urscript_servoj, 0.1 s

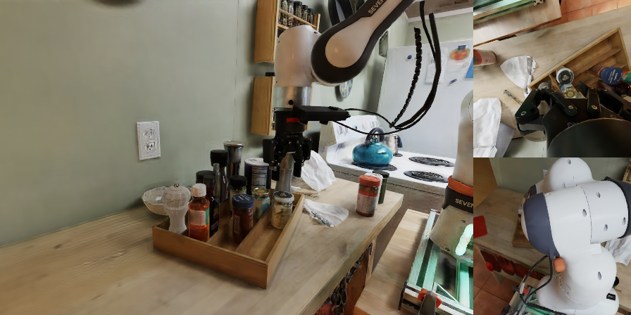R joints 12 -9 21 -148 7 139 43, 356 244 142, -5 2 -100, 27 96 1, 69. Camera 59 753 327, 66 -71 -24, -73 -69 3
servoj([0.2162, -0.1509, 0.3717, -2.5815, 0.1302, 2.4338, 0.7507])
rq_move(57)

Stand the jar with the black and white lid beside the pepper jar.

servoj([0.2188, -0.1048, 0.3851, -2.5622, 0.1063, 2.4522, 0.7734])
